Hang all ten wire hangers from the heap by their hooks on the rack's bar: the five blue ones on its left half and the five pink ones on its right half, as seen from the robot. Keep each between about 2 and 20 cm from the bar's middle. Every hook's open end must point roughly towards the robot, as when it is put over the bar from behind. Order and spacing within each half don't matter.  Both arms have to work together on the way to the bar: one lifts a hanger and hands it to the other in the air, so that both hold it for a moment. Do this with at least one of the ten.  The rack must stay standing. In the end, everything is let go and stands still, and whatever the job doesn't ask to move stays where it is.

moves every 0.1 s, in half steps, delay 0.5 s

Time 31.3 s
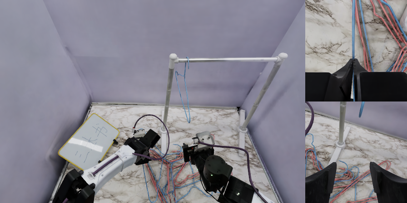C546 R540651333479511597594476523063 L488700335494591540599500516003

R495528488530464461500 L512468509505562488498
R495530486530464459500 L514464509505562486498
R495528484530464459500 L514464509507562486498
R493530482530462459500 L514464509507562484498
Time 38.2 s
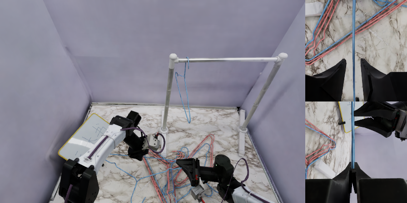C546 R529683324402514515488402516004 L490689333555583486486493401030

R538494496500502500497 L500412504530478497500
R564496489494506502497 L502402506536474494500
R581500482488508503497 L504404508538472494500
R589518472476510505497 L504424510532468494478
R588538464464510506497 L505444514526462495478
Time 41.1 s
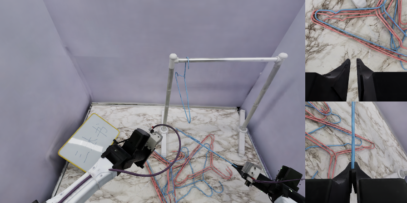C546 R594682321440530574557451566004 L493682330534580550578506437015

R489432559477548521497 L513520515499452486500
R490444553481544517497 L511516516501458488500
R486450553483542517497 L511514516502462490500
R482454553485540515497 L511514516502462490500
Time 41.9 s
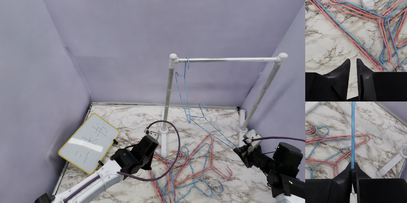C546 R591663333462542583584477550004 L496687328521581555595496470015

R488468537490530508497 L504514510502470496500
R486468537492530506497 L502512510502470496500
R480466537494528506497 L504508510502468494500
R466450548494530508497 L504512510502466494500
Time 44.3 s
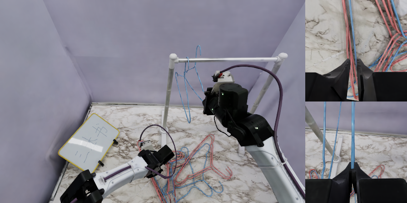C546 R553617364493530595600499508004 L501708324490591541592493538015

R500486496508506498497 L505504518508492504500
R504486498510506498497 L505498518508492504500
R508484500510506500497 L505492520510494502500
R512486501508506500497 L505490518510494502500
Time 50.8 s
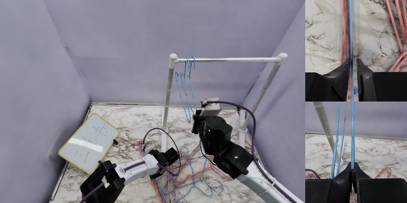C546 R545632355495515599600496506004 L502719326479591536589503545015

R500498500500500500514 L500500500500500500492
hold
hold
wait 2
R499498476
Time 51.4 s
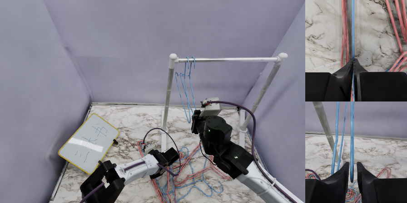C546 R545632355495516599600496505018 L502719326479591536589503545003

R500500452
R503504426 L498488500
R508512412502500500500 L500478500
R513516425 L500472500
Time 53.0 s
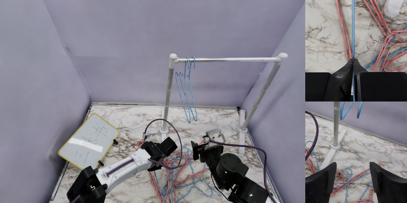C546 R548648335475509597593473526063 L501700329491591540598500521004

R484522491530462465500 L482478509500566492497
R485524489532464464500 L484478509502566492497
R485524487532464464500 L486478509502566490497
R485526485532464462500 L490474508503566488497
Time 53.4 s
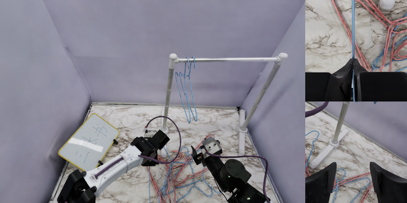C546 R549656334461506592582456537063 L497695330503592538600499495004

R487522485532466462500 L496470508505566486497
R487522483532466462500 L498468506505566484497
R487524483530468463500 L502468504507566484497
R489528480530468463500 L504468504507566482497
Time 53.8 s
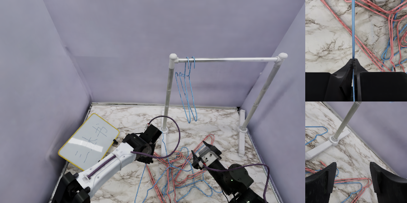C546 R549662332449504586566439543063 L494693332514593533595497469004

R489530480530468461500 L504472500507566484497
R489532478530468461500 L504476500507566482497
R487532479530466461500 L504480498507566482497
R485534479528466461500 L504486498507566482497
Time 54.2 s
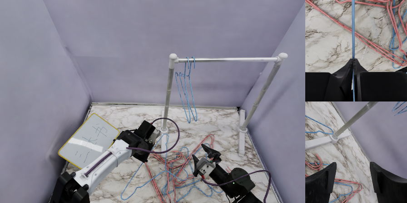C546 R550667330439505579548423542063 L492692333525593526583493445004

R485538479528464463500 L504488498505566484497
R483542477526464463500 L504492498505566484497
R479548475524460465500 L504492496505566484497
R475546475522458465500 L502494492503566482497
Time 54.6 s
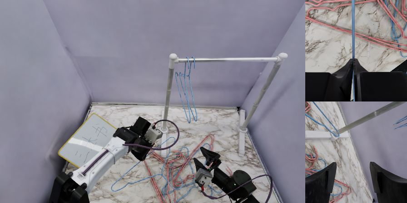C546 R550671328431508572527411536063 L492690333536591520564491424004

R463548478517452471500 L502492490503566482497
R453546478513448477500 L504492492503566480497
R437540481506444490500 L502492490503562480497
R431522485504444500500 L501492488501556480497
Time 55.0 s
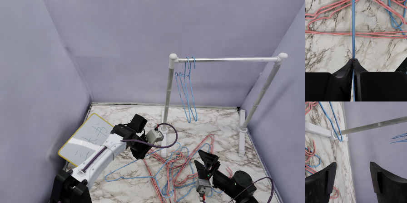C546 R550675326424512563507404526063 L491690334544589511541491409004

R441496491506456506500 L503490486499542482497
R446474495510462510500 L505490486499534484497
R450464496513466511500 L505490484497528486497
R450476496508468510500 L505490486497524486497
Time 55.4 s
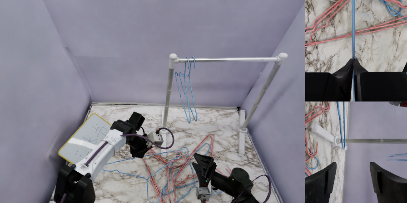C546 R545682324414520548489403521063 L490690335549587499514492401004

R456486494504472508500 L503492488495518486497
R468486494504478508500 L503492488495514486497
R474486495504482508500 L504492490495508488497
R474488497502482506500 L506490490495506488497
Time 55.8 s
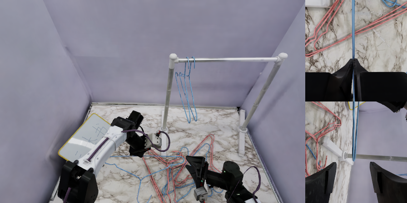C546 R539685325408520534487403520063 L490690335550586493496494400004

R472492497500482506500 L508490492493504488497
R470492497500482506500 L508490492493504488497
R474494495500482506500 L506492492494502490497
R480494495500486504500 L504496492496502492497
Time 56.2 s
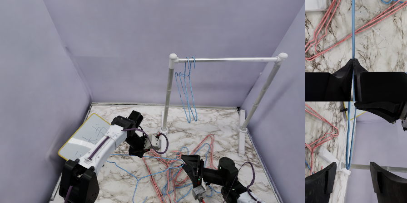C546 R534684325405517526487402518063 L490690334551586490489494401004

R486492495500488504500 L504498494
R488494495500490504500 L502500496
R490496494498490504500
R490496494498490504500
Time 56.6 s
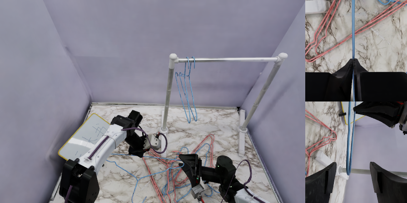C546 R531684325404516522487402517063 L490689334553584488488493401004

R492498494496492502500
R496498496
hold
hold
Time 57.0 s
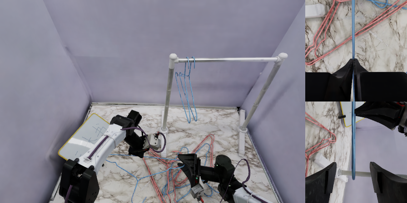C546 R530684325403515520488402515063 L491688333555582486487493401004

R500504500
R502504502
R502504502
R502504502
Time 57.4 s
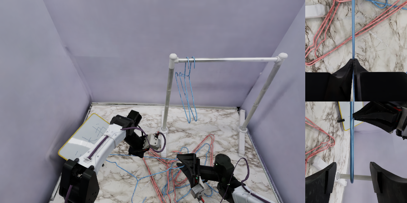C546 R529683325402514516488402515063 L491688333555582486487493401004

R502504502
R502504502
R500504502
R500504502
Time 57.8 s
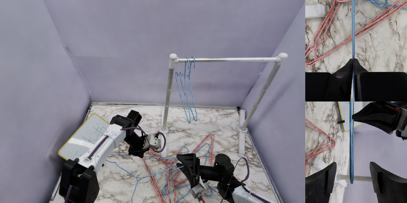C546 R529683325402514516488402516063 L491688333555582486487492401004

hold
hold
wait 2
R502500502502502500460
R502500502502502500460
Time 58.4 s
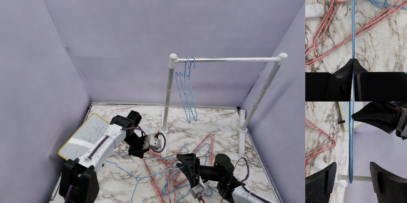C546 R529683325402514516488402516063 L491689333555582486487492401004

R500500502502502500460
R500500500502500500475
R500500500502500500480
R500500498502500500494
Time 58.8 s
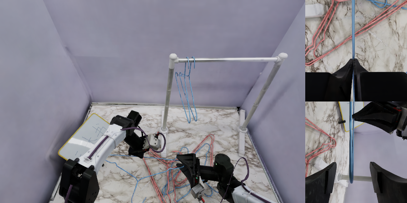C546 R529683325402515516488402517052 L491689333555582486487492401004

hold
hold
hold
hold
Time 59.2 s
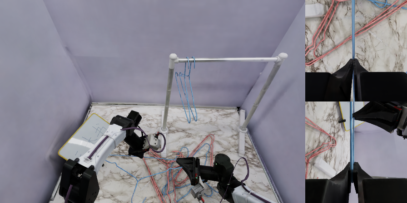C546 R529684325403515517488402517004 L491689333555582486487492401004

hold
L500498500500500502527
L500498500500500502527
L500498500500500500524
hold
L504498500
L504498500
L502498500
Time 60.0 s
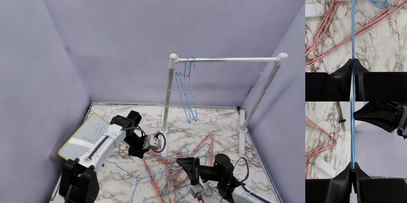C546 R529684325403515517488402517004 L490689333554583486487492401028

L504478500506496498507
L504460500514490497507
R518496495498500502497 L504436502522484497505
R538494494 L502418504530480497500
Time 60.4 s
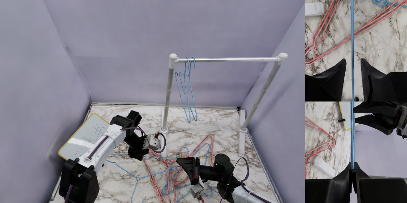C546 R529683325403515517488402516004 L490689333554583486487492401030

R563494487492504502497 L502418504532478498500
R581496484484506501497 L504426508532478498500
R585510476470510501497 L505442512528474499478
R581522468458510504497 L505454516526470497478
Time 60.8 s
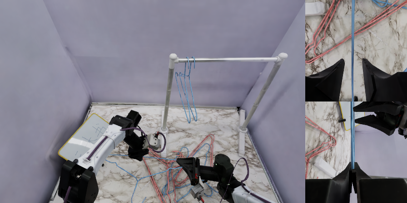C546 R529684325403515517488402516004 L490685333555583491491496401036

R572538465444514505497 L505472516520464495484
R566544463436516507497 L505486516516460495500
R562546463434518509497 L507494518512458493500
R560544465433520513497 L509498522510458492500
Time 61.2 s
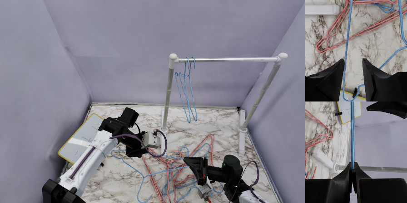C546 R541679325404513524491402515004 L490672333557582509500511401031

R563536471435524517497 L509502524508456490500
R563526475437524519497 L509504524507456488500
R565514479443526523497 L511506522505456488500
R567506481449528524497 L511506520505456488500
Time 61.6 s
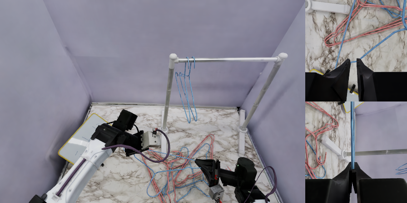C546 R553682322407516533495406532004 L489669332555580524515519403015

R567506481453530528497 L513508519505456488500
R565504483455530530497 L513512519503456488500
R563498487461530532497 L513514519503456486500
R564492491466532534497 L513514521503454486500
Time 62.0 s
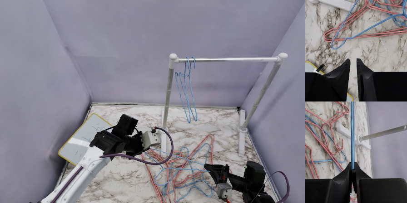C546 R565686320413522544507416554004 L489670332552578534534518408015

R564488493470532535497 L513514519503454486500
R566482497474534537497 L513512519503454488500
R562478503476536537497 L513514519501454488500
R558474507478538537497 L513516517501454488500
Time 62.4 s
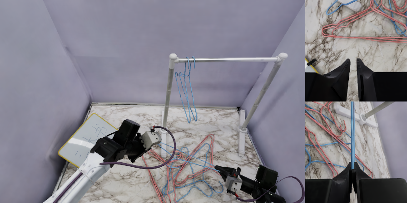C546 R578689320422525558526429565004 L490673331548577542550515415015

R553466516476538537497 L511518518501454486500
R555460523476540535497 L511520516501454486500
R550456532474544533497 L511518516501454486500
R548450538471546529497 L513516515501454486500
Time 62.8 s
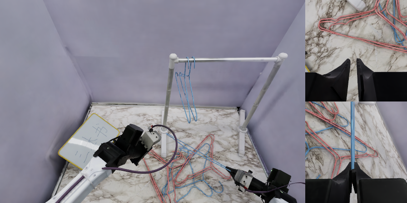C546 R590690320434526570546441566004 L491676331541577548566511426015

R534434548471548527497 L513516515501454486500
R521424557471548527497 L513520515501454488500
R503420562471546525497 L511522516500458490500
R497420560473546523497 L511524516500460490500
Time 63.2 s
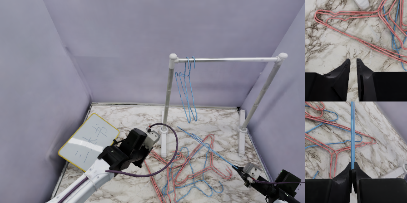C546 R597687322444526578565455562004 L491681330535578552579505439015

R497428554475544521497 L509524518500464492500
R492436552475542519497 L509528516500466494500
R486444549475540519497 L511528516500468494500
R478442547475536517497 L511528514500468496500
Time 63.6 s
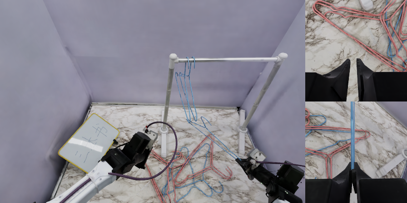C546 R598678329456532584579469554004 L492683329529578555589500454015

R492458532481530513497 L509522516502476496500
R492456532481530513497 L509522516502476498500
R486456533481530513497 L507524514502474498500
R474442543481532513497 L509528512500472498500
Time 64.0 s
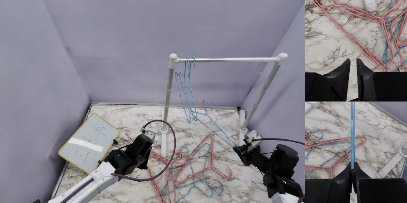C546 R593667338465537586587478545004 L493686329523579556594495467015

R478450533488524509497 L507526512500476498500
R483452531488528509497 L505528512500476498500
R481452531488528509497 L503530512500474500500
R472438541488530511497 L502534510498472500500
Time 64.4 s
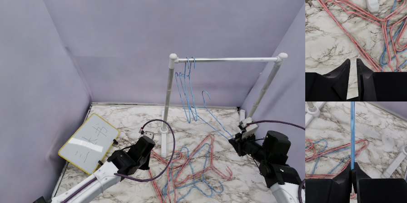C546 R588660344472543586592486537004 L493688329519580556597493477015

R478448533492524508497 L502530510500478502500
R479450529496526508497 L502530508500476502500
R479450527498528508497 L500532506500476502500
R468436538500530508497 L500536506498472502500
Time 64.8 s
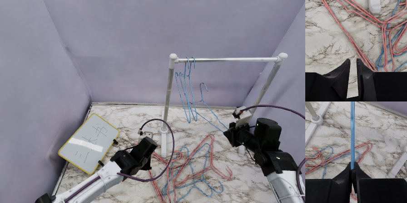C546 R582652349477547585595491531004 L494690329516581556599490487015

R473446531502524508497 L498534506498478504500
R477444529506526506497 L496536506498476504500
R481444525510528506497 L496538504496474504500
R469428531516530505497 L496542502496472504500
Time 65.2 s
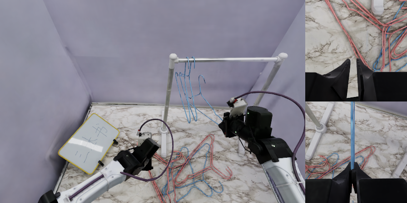C546 R575645354481548585597495525004 L495692329513582556599488496015

R477440525514524505497 L494538502496478506500
R487436525516522505497 L494542502496476506500
R497434524516522505497 L494544502496474506500
R497426528518522503497 L496548500494472508500
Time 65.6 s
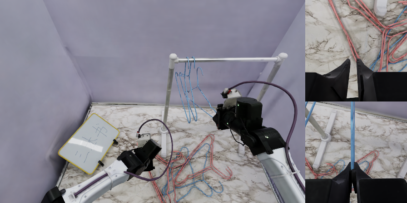C546 R567637359486546588598496518004 L496695329509584554599486505015

R491428520516516503497 L494552500492474510500
R497442512514512503497 L494550500494476510500
R504454506510512502497 L494542504496480510500
R506462504510512502497 L494536506498482510500
